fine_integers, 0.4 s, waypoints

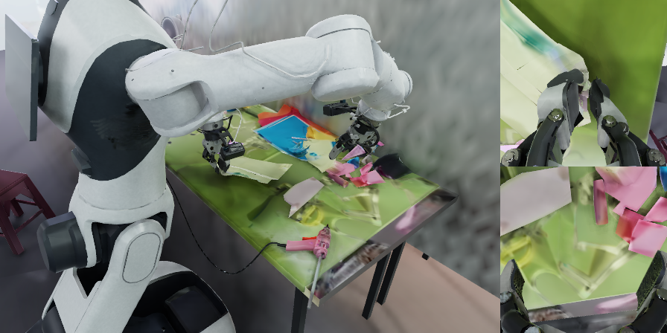R 509 -289 143, 8 36 -93, 98 -22 0, 119. L 253 11 46, 2 -17 -99, -99 16 -5, 7. Camera -239 -754 636, 53 65 -54, 77 -63 -1
50903,-28949,14274,-22424,-17951,-4350,11947,25340,1090,4555,19638,-23182,2178,687

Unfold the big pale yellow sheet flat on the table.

50922,-28911,14268,-22458,-17918,-4373,11989,24927,800,3311,19684,-23686,1329,0
